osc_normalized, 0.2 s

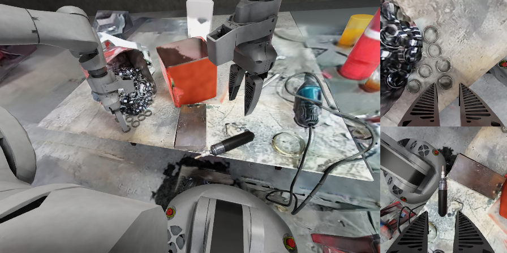R 389 8 217, 0 0 -100, 81 59 0, 65. L 396 485 44, -7 8 -99, -71 -71 0, 52. Base. Head 15 50. Camera 33 39 519, 62 23 -75, 23 -97 -10

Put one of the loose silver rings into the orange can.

[0.000, 0.000, 0.000, 0.000, 0.000, 0.000, -0.12, -0.003, 0.000, -0.039, 0.000, -0.004, -0.002, 0.10, 0.000, 0.000, 0.000, 0.000, 0.000]
